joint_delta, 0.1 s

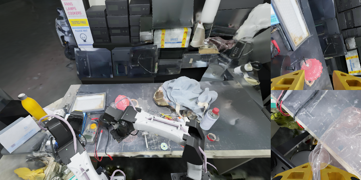R joints 63 107 100 -67 0 24, 186 143 188, 12 27 -96, 65 -75 -13, 7. L joints 41 43 49 -32 28 -54, 251 346 298, 90 17 -40, 43 -31 85, 31. Camera -114 49 842, 70 0 -71, -3 -100 -3

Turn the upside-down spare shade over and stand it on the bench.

R540577507477612485493 L509506514508465500499
